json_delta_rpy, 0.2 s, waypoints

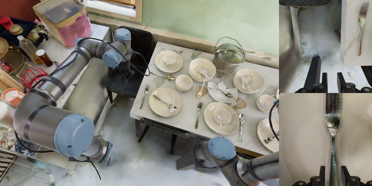R 140 -868 47, 0 0 -100, 89 45 0, 28. L 375 149 233, -14 4 -99, -27 -96 0, 19. Camera -177 30 1049, 49 2 -87, 5 -100 0

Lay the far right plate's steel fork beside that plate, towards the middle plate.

{"right": {"position": {"x": -0.1, "y": 1.2, "z": -23.0}, "rotation": {"roll": 0.1, "pitch": 0.1, "yaw": 0.1}}, "left": {"position": {"x": -0.1, "y": -0.1, "z": 0.0}, "grip": 0.22}}
